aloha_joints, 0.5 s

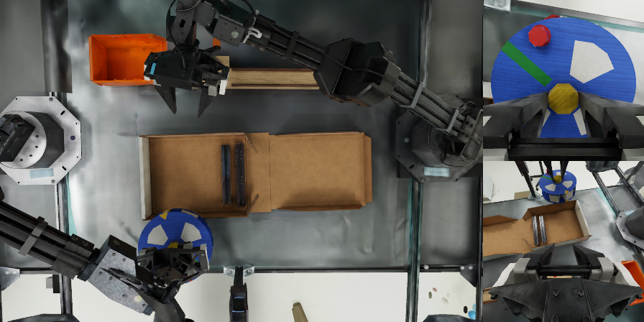R joints -22 61 -69 50 104 -91, 60 104 149, -75 13 -65, 18 98 -1, 44. L joints -35 13 5 1 74 45, -233 136 134, 2 2 -100, -15 99 1, 30. Camera -22 5 864, -3 -1 -100, 0 -100 1
[-0.619, 0.220, 0.082, 0.021, 1.292, 0.782, 0.55, -0.380, 1.069, -1.211, 0.874, 1.814, -1.589, 0.82]

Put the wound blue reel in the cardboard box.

[-0.453, 0.104, 0.226, 0.021, 1.245, 0.876, 0.00, -0.380, 1.069, -1.211, 0.874, 1.814, -1.589, 0.83]
